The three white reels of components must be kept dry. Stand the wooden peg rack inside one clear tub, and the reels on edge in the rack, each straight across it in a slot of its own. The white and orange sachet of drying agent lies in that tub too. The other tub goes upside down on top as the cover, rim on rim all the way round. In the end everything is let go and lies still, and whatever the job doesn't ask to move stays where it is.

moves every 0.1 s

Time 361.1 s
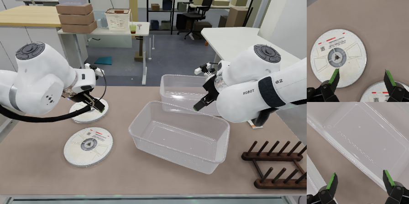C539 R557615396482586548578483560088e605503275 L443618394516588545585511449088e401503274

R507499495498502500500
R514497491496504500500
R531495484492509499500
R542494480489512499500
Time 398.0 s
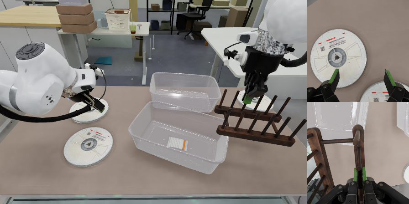C539 R579585365500600499521500598009e619508252 L443618394516588545585511449088e401503274

R457499508
R457501509500502500491
R458501509
R457501508
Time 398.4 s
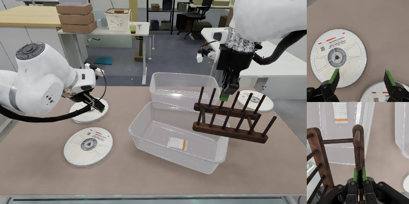C539 R561585368500600499523500597009e614505261 L443618394516588545585511449088e401503274

R457501508500501500491
R457502509
R457503509500502500491
R457503508
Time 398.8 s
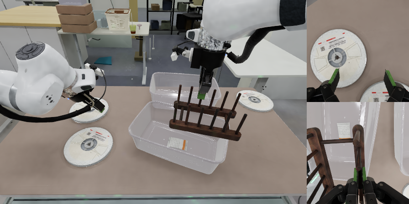C539 R543586370500600499524500597009e608503270 L443618394516588545585511449088e401503274

R457503508
R465505507500502500491
R471506507
R483508504
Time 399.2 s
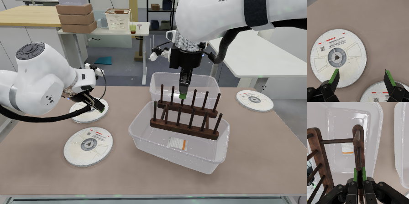C539 R529587372500600499525501597009e602503278 L443618394516588545585511449088e401503274

R490508503
R498506502
R499503502
hold
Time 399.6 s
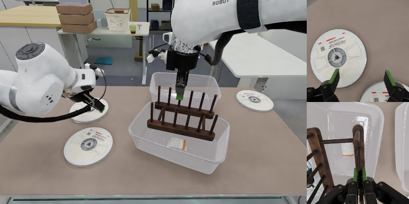C539 R527589373500600499526501597009e601503280 L443618394516588545585511449088e401503274

hold
R500509501
R499517501
R499533501
R499542501
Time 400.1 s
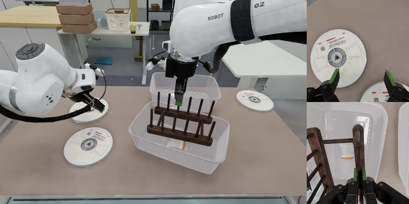C539 R527598373500600499526501597009e600503281 L443618394516588545585511449088e401503274

R500547501
R499545501
R499537501
R500530501
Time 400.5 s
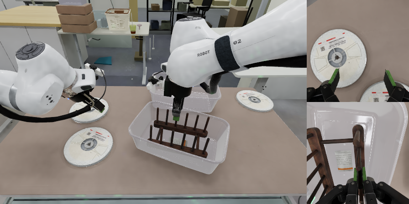C539 R527615373500600499526501597009e597504286 L443618394516588545585511449088e401503274

R501519501
R501513501
R500506501501500500517
R500504501501500500517
